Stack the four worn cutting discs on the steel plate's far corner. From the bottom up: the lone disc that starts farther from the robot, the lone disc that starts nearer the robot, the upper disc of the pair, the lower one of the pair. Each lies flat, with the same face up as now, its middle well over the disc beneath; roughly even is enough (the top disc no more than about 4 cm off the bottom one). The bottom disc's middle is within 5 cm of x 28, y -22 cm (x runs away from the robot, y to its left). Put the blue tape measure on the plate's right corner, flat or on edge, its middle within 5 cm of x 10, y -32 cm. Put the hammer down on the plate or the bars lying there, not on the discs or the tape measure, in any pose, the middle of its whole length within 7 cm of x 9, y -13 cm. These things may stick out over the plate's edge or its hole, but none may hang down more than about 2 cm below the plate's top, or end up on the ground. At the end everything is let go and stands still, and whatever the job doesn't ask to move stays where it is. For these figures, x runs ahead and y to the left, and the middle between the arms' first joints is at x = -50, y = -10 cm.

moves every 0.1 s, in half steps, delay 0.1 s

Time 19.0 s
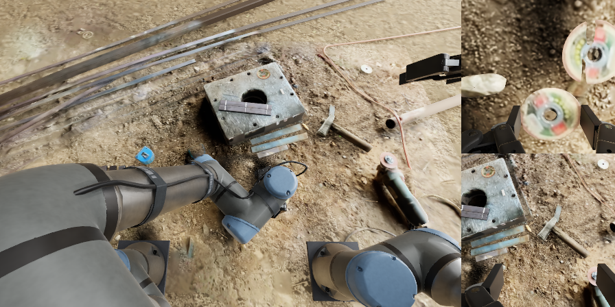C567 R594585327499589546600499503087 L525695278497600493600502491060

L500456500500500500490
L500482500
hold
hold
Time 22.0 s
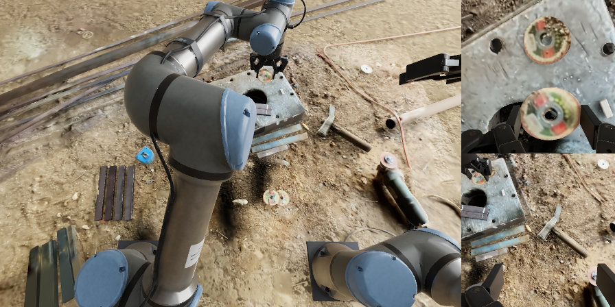C567 R594585327499589546600499503087 L534673414500600500600500491060

L503546576
L502546553
L500540526
L498534516
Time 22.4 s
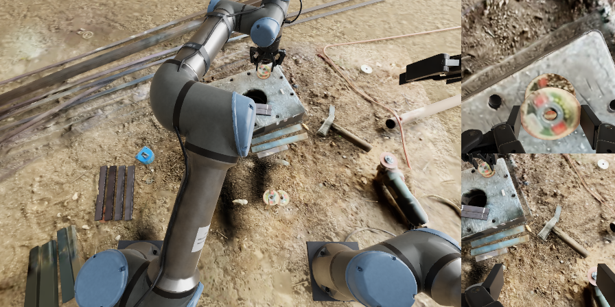C567 R594585327499589546600499503087 L535680424500600500600500491060

L498524505
L499520503
L500512500502500499527
L500510500500500500527
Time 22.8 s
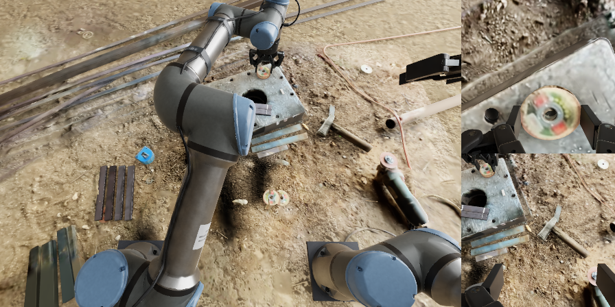C567 R594585327499589546600499503087 L535684426500600500600500491060

L499504498500500500527
L501496502500500500515
L499502498
hold
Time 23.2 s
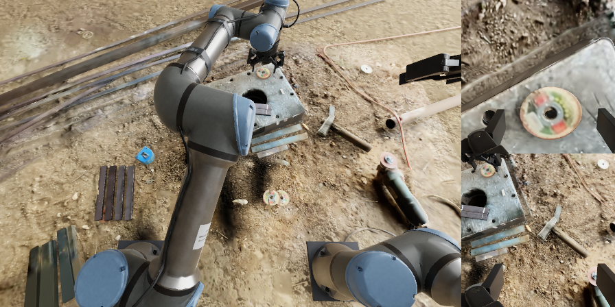C567 R594585327499589546600499503087 L535685426500600500600500491087

hold
L499476492
L500454483
L500434437500504500500
L503434397500510500500
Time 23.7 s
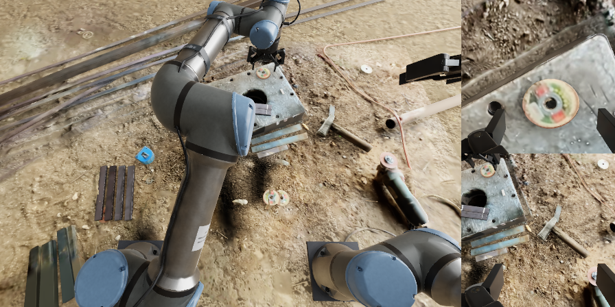C567 R594585327499589546600499503087 L534680424500600500600500490087

L505450358500524500500
L505462353500534500500
L504482345500544500500
L504488345500548500500
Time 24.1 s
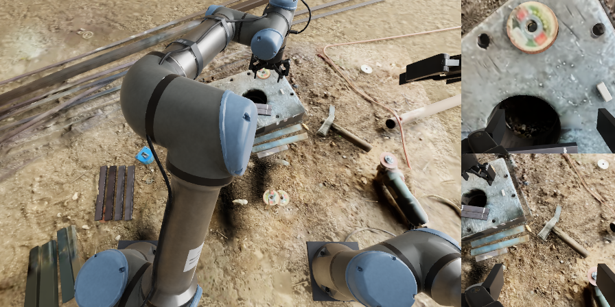C567 R594585327499589546600499503087 L535671397500600500596500472087

L503498343500554500500
L506498344500556500500
L506498344500558500500
L506498344500560500500
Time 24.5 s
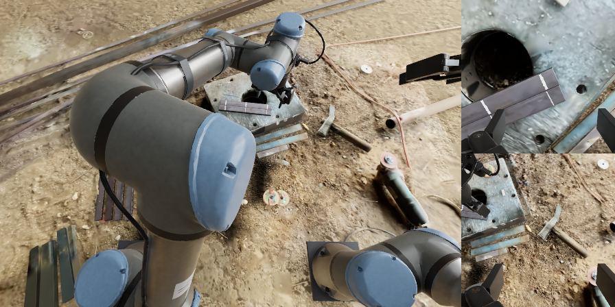C567 R594585327499589546600499503087 L535671372500600500583500445087

L503500343500560500500
L503500343500560500500
L503500343500556500500
L503500343500554500500
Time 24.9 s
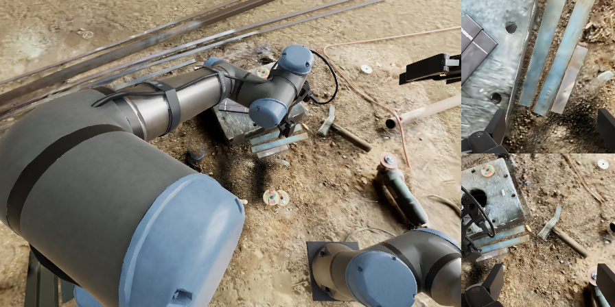C567 R594585327499589546600499503087 L536671340500600500554500416087

L504504345500548500500
L504510345500546500500
L505526347500536500500
L504538350500528500500
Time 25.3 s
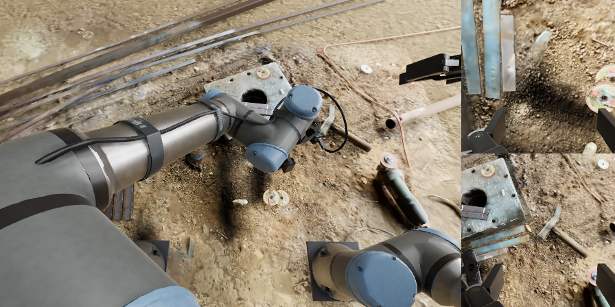C567 R594585327499589546600499503087 L536672312500600500528500404087

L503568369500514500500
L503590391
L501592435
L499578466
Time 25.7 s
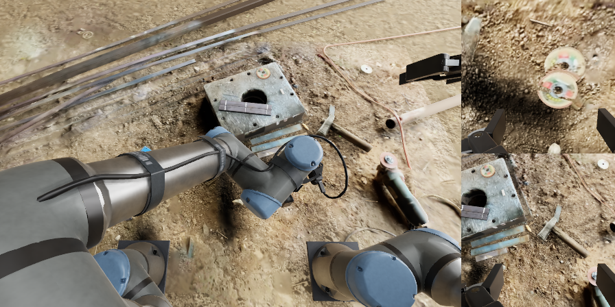C567 R594585327499589546600499503087 L537686292500600500522500402087

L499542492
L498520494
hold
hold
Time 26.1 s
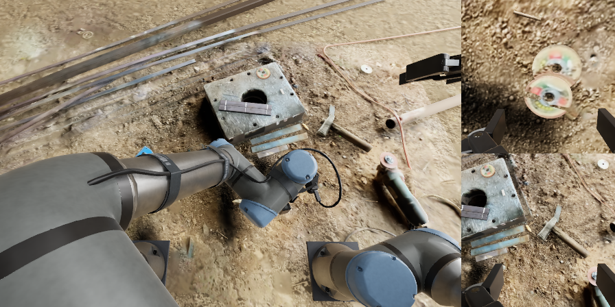C567 R594585327499589546600499503087 L537691291500600500522500402087

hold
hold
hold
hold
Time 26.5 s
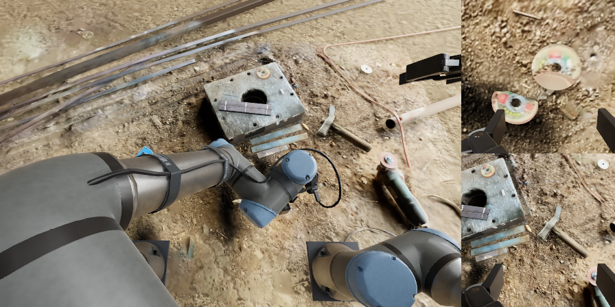C567 R594585327499589546600499503087 L537691291500600500522500402087

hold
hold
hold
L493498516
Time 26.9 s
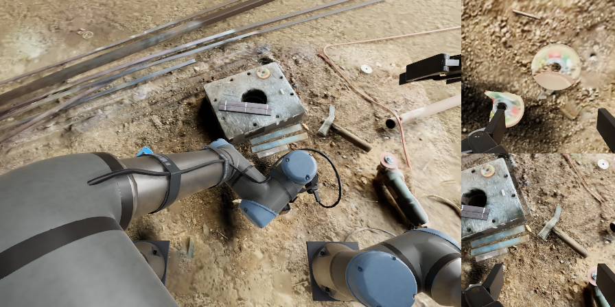C567 R594585327499589546600499503087 L536691291500600500522500402087

L486496529
L476496557
L471496572
L473504567
L479512550
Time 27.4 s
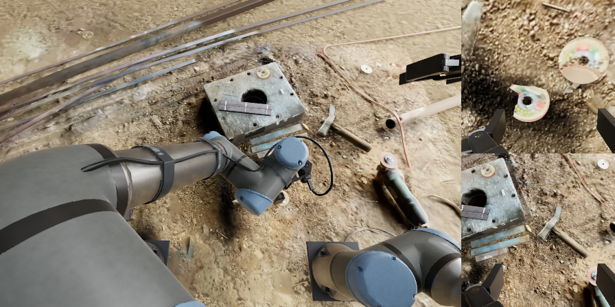C567 R594585327499589546600499503087 L531691302500600500522500402087

L491510525
L497504514
hold
hold
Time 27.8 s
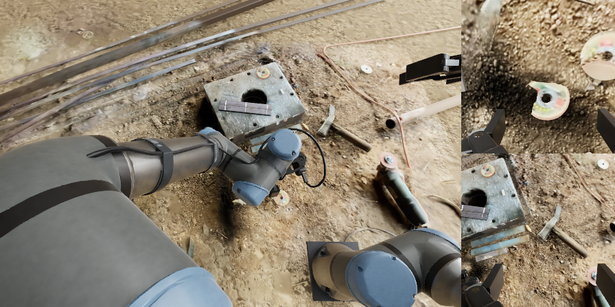C567 R594585327499589546600499503087 L530692305500600500522500402087

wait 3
L496518502
L494536502
L494548500
L496544500
L497534499
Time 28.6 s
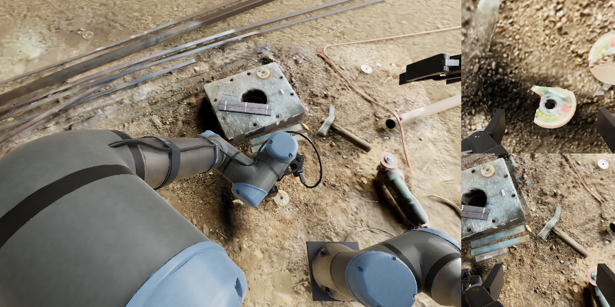C567 R594585327499589546600499503087 L530699306500600500522500402087

L497528499
L497520499
L497518499
L497510499
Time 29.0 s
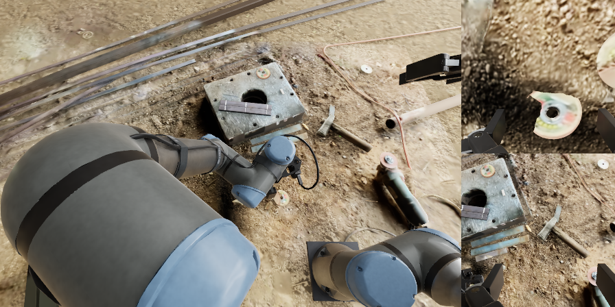C567 R594585327499589546600499503087 L530703306500600500522500402087

L498504496
hold
hold
L499500498500500500471
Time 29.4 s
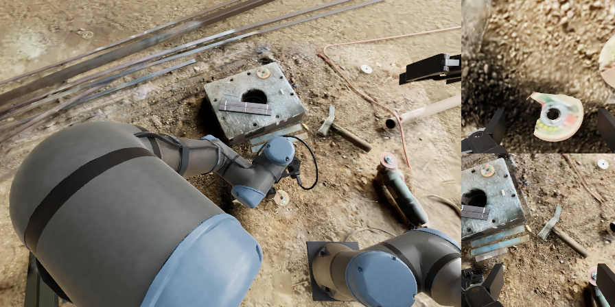C567 R594585327499589546600499503087 L530703306500600500522500402087

L499500498500500500471
L499500498500500500472
L500500500500500500490
hold
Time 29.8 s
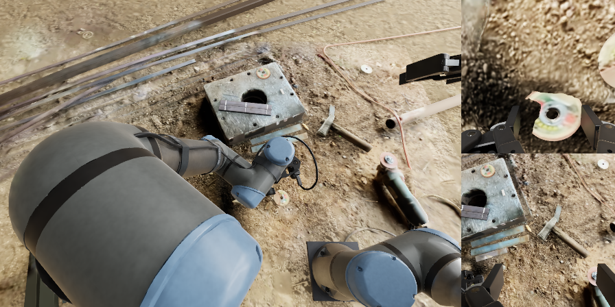C567 R594585327499589546600499503087 L529703306500600500522500402061

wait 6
L500474500
L500448500
L500428500500500500489
L501430502
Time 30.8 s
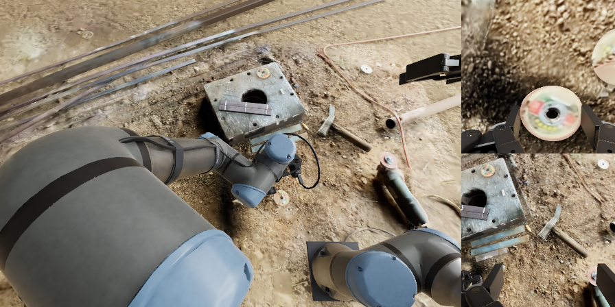C567 R594585327499589546600499503087 L529698305500600500522500402061

L501456502
L501480502
hold
hold
